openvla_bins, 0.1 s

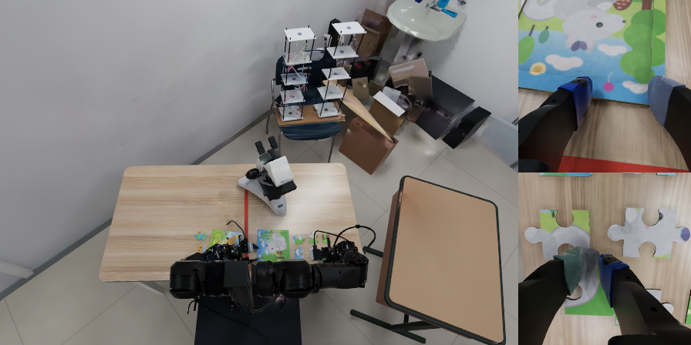R 271 396 1271, -35 47 81, -2 -87 50, 12. L -5 370 1307, 87 15 47, 12 86 -50, 40. Camera 1329, 1 -51 -86

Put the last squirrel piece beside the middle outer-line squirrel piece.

131 130 128 128 128 128 13 128 128 128 128 128 128 100
